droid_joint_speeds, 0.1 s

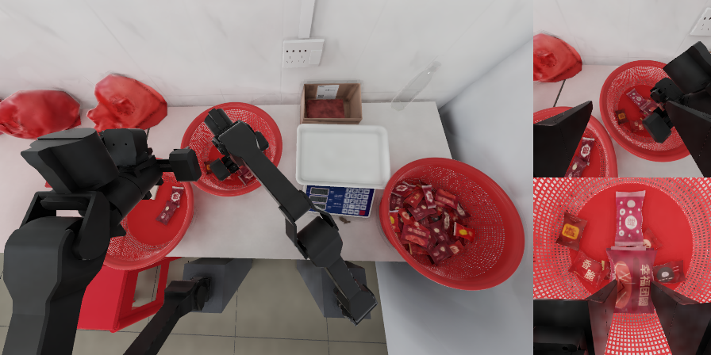R joints 39 140 132 -67 1 1, 415 109 84, 21 16 -97, 62 -78 1, 34. L joints 0 69 75 -45 -1 -1, 350 232 297, 77 1 -64, 2 -100 1, 86. Camera 183 -12 660, 28 5 -96, 2 -100 -5

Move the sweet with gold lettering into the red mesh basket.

[0.00, 0.19, 0.15, -0.11, 0.00, 0.07, 0.68, 0.00, 0.00, 0.00, 0.00, 0.00, 0.00, 0.00]
